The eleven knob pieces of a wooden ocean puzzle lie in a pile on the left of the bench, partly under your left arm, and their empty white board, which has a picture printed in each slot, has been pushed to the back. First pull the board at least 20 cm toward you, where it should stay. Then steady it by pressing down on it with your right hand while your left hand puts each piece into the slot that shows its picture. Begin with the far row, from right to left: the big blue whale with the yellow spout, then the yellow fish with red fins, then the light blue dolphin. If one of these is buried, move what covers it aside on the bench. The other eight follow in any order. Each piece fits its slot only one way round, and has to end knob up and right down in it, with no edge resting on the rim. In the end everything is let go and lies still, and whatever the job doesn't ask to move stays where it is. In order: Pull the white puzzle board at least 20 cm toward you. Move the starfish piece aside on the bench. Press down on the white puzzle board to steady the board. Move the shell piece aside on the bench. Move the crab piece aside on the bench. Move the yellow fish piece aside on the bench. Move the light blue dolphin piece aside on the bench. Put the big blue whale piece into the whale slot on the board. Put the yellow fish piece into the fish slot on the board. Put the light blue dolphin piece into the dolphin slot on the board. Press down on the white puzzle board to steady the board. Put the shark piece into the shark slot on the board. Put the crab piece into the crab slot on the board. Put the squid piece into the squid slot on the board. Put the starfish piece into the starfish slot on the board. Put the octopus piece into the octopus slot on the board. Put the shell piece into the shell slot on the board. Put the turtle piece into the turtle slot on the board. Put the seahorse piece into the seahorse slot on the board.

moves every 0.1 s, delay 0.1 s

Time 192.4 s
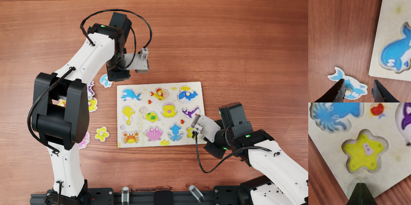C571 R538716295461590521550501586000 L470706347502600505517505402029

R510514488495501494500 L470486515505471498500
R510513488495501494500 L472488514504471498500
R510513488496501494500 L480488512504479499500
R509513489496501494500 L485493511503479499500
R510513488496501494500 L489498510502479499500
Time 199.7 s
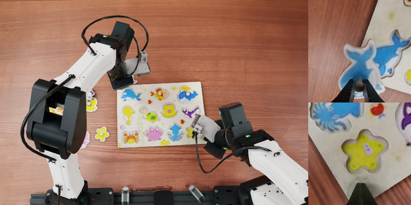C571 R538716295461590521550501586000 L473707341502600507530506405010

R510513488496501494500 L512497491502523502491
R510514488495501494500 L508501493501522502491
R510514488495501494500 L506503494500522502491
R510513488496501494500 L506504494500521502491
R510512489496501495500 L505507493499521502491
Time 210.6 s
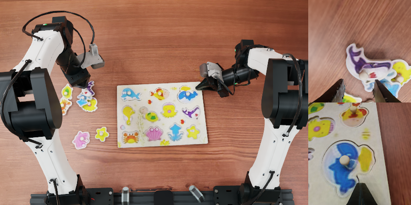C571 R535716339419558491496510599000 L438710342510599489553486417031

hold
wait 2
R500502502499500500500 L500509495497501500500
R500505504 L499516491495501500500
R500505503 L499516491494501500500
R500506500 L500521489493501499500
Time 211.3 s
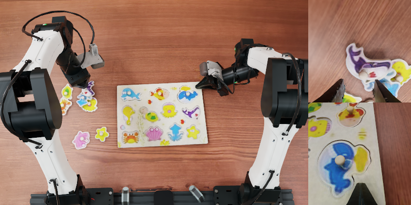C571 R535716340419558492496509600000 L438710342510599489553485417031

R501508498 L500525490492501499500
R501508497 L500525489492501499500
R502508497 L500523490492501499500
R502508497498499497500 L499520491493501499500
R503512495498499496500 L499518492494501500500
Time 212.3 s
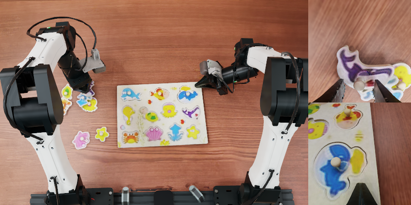C571 R535716341417556492496508600000 L438715339511598483553480418031

R508524488495498490500
R509525487494498490500
R509525487494498490500
R509525487494498490500
R509525487494498490500
R509525487494498490500
R509525487494498490500
R509525487494498490500
R509525487494498490500
R509525487494498490500
R509525487494498490500 L500500500500500500469
R509525487494498490500 L500500500500500500469
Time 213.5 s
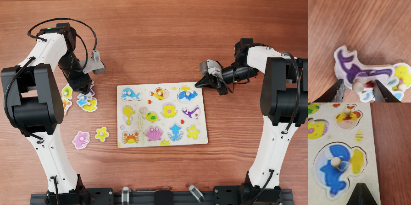C571 R535716341417556492496508600000 L438716339510598482552479418020

R509525487494498490500 L500500500500500500491
R509525487494498490500 L500499500500500500491
R509525487494498490500 L500499500500500500491
R509525487494498490500 L500490503503500500491
R509525487494498490500 L499481507506500500491
R509525487494498490500 L499468510511500501491
R509525487494498490500 L499454513515500501491
R509525487494498490500 L514453509515495501491
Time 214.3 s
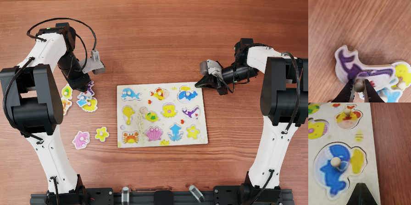C571 R535716341417556492496508600000 L438714339510598483553481417010

R509525487494498490500 L529460504512489501491
R509525487494498490500 L535473498508486500491
R509525487494498490500 L543482495505485498491
R509525487494498490500 L544485493504483497491
R509525487494498490500 L548484493504482497491
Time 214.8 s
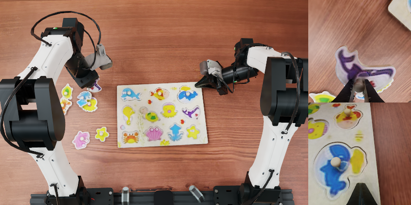C571 R535716341417556492496508600000 L447706339508599494561490422010

R509525487494498490500 L538483496504485496491
R509525487494498490500 L538483496504485496491
R509525487494498490500 L541484494503484495491
R509525487494498490500 L547484492503482495491
R509525487494498490500 L539484494503486495491
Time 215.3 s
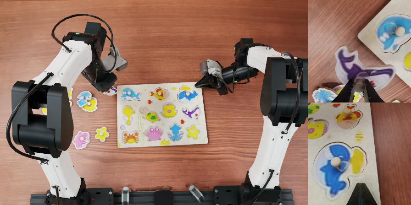C571 R535716341417556492496508600000 L461706335509600495573490432010

R509525487494498490500 L539484494503484495491
R509525487494498490500 L542484493503483495491
R509525487494498490500 L546484491502482495491
R509525487494498490500 L550484489501481495491
R509525487494498490500 L550484490501479495491
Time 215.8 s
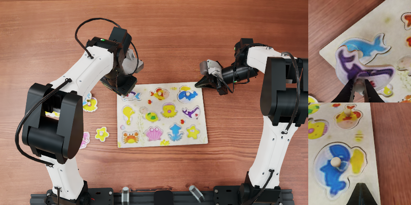C571 R535716341417556492496508600000 L476706332510599496583490445010

R509525487494498490500 L545484492501480495491
R509525487494498490500 L546484493501479495491
R509525487494498490500 L547484494501477495491
R509525487494498490500 L543484497502480495491
R509525487494498490500 L545485498502479495491
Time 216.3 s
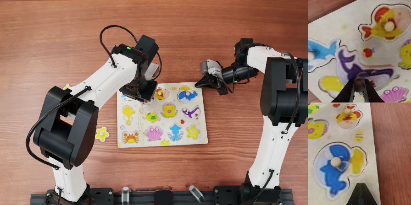C571 R535716341417556492496508600000 L491706326510599496593489464010

R509525487494498490500 L547487497501477495491
R509525487494498490500 L540488499501481496491
R509525487494498490500 L541490497500479496491
R509525487495498490500 L543490497500477496491
R509525487494498490500 L547490495499474497491
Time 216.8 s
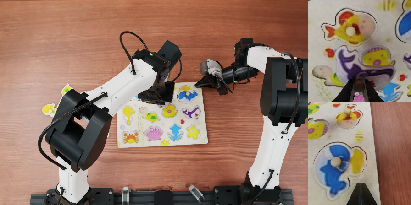C571 R535716341417556492496508600000 L504705323511599498598488485010

R509525487494498490500 L548490494499473497491
R509525487494498490500 L545490494499472498491
R509525487494498490500 L541490494499472498491
R509525487494498490500 L537491495499472499491
R509525487494498490500 L534493495499471499491
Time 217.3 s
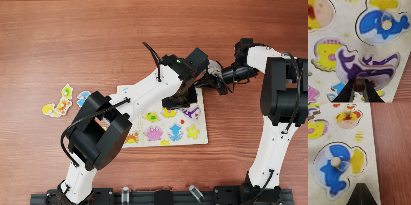C571 R535716341417556492496508600000 L521705320513599499598487514010

R509525487494498490500 L530497496499471500491
R509525487494498490500 L526501496499472501491
R509525487494498490500 L518499499500479501491
R509525487494498490500 L512501500500482502491
R509525487494498490500 L509501501500484502491
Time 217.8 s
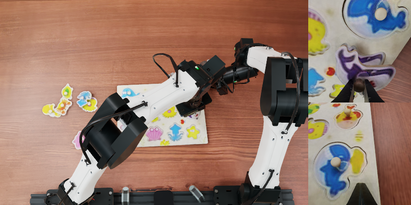C571 R535716341417556492496508600000 L529708317510599498590491543010

R509525487494498490500 L510501501501486501491
R509525487494498490500 L509501499501491501491
R509525487494498490500 L508500500501495501491
R509525487494498490500 L507500500501497501491
R509525487494498490500 L508498501
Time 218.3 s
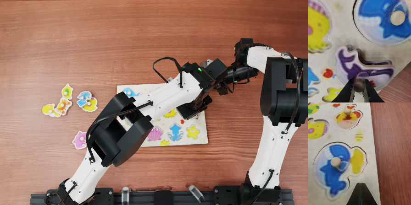C571 R535716341417556492496508600000 L529712316507600497584496553010

R509525487494498490500 L507498501
R509525487494498490500 L507498501502499500491
R509525487494498490500 L506498500
R509525487494498490500 L506498500
R509525487494498490500 L507496501
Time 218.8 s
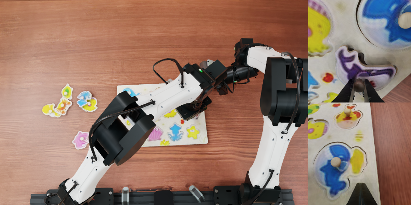C571 R535716341417556492496508600000 L529714316506600495584498554010

R509525487494498490500 L507494501
R509525487494498490500 L507494502
R509525487494498490500 L505495502
R509525487494498490500 L502497501
R509525487494498490500
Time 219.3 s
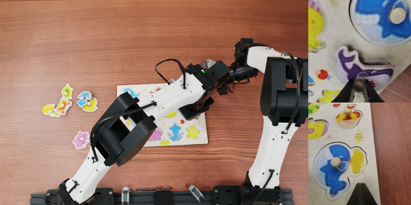C571 R535716341417556492496508600000 L530713316506600497584496555010

R509525487495498490500
R509525487494498490500
R509525487494498490500 L502500499
R509525487494498490500 L503501498
R509525487494498490500 L503504498499500501491
R509525487494498490500 L501506498
R509525487494498490500 L499508498498500502491
